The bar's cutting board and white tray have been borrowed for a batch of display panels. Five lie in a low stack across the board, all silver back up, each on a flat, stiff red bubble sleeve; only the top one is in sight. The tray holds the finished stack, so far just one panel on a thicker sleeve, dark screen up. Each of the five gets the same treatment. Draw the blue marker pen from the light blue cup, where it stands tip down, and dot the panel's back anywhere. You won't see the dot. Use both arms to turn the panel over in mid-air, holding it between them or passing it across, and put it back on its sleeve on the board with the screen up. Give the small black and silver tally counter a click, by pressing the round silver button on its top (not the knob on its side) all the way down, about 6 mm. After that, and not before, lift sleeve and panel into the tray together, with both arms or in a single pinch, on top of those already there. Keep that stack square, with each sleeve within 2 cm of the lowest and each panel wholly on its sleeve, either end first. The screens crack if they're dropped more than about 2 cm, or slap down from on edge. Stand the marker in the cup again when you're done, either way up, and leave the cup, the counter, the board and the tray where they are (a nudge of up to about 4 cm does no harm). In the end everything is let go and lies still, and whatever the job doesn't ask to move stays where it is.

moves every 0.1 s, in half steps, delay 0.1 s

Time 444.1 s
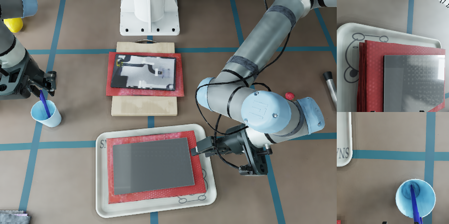C565 R414660345503600500400503496040 L533671298436577493424436491061

R458468556
R477482533
R489490518
R496496510
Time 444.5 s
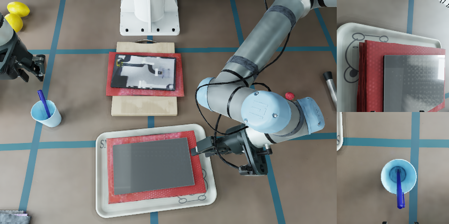C565 R408656351501600500400501496040 L533671298436577493424436491061

R500498506
hold
hold
R502502498
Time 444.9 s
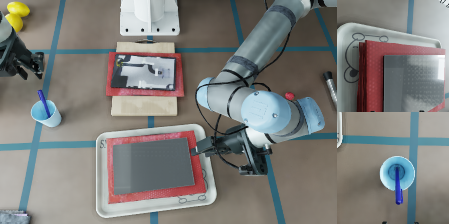C565 R408656353500600500400500496040 L533671298436577493424436491061

R502502496
R502502496
R502502496
hold
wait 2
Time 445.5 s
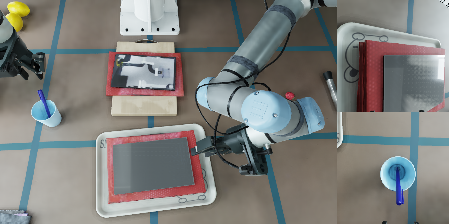C565 R408656352500600500400500496040 L533671298436577493424436491061

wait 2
R498510500 L498502510
R496520498 L497504522
R496532496500498500500 L497504532
R496540496 L498508540500500498500
R496544494 L498508544
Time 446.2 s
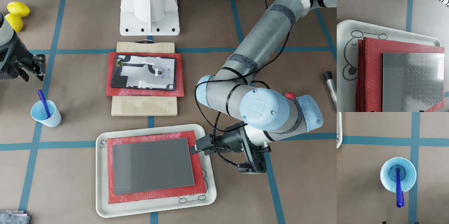C565 R408658352501600500400501495040 L532671300436577493424436492061

R496546494500496502500 L498508546500502496500
R496546494 L498508546
R496546494 L498508546
R496546492500496500500 L498508546500502496500
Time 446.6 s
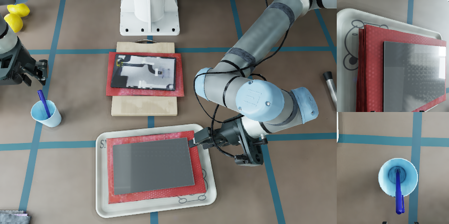C565 R408664351500600500400500494040 L531671305437577494423437492061

R498546490 L498508546
R499544486 L498508548
R499544484 L498508548500502496500
R501538482 L498508548
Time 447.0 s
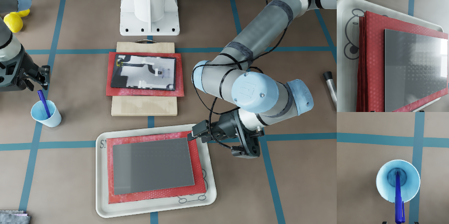C565 R408669349501600500400501493040 L531672311438578494422438493061

R501534482 L498508546500502496500
R503528484 L498508546
R502524488 L498508546500502496500
R502518490500500502460 L498508546
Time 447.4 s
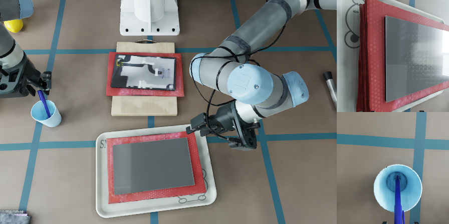C565 R408673347501600500400501493040 L530673316439579495421439493061

R500514494500500502460 L498508546500502496500
R500510496500500500460 L498508546
R500506498 L498508548500502496500
R500504500500500500472 L498508548
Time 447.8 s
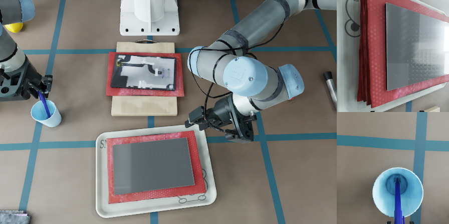C565 R408674346500600500400500493013 L530673321440580495420440494061

R500502502500500500487 L498508548500502496500
R500502502500500500488 L498508546
R500502502500500500488 L498508546500502496500
R500490502500500500488 L498508546
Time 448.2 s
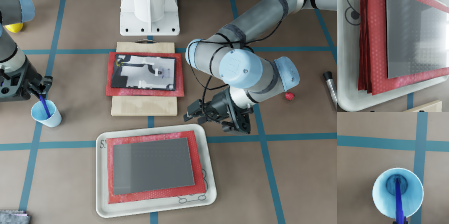C565 R408674346500600500400500493012 L529674327441581495420441494061

R500480502 L498508546500502496500
R500468502 L498508546
R500460500 L498506546500502496500
R500454498 L498506546
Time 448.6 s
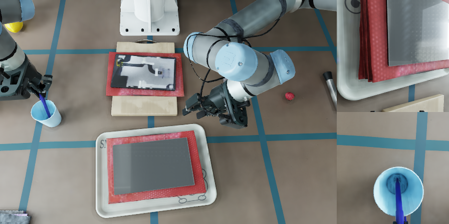C565 R408672347500600500400500493012 L528675332442581496419442495061

R500452498 L496506548500502496500
R500452498 L496508548
R500450498 L498508548500502496500
R500450498 L498508546
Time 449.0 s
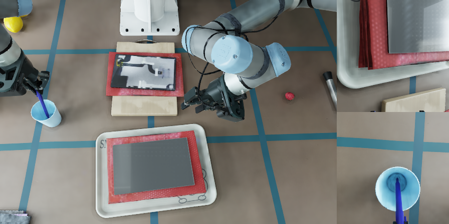C565 R408667347500600500400500493012 L528675338443582496418443496061

R500450498 L498508546500502496500
R500450498 L498508546
R500450498 L498506546500502496500
R500450498 L498506546500502496500
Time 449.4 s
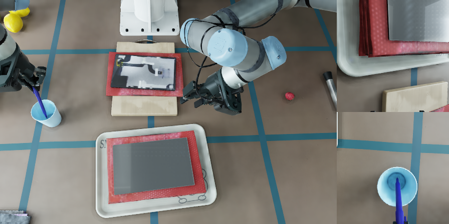C565 R408661346500600500400500493012 L527676343444583497417444496061

R500452498 L498506546
R500462498 L499506536
R500464498 L499506534500502496500
R500466498 L499506532
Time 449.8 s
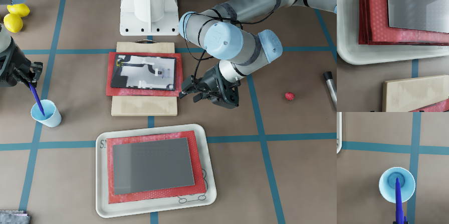C565 R408657346500600500400500493012 L527676348445584497417445497061

R500468498 L501506530
R500468498 L501506528
R500470498 L501504528500502498500
R500470498 L501504526
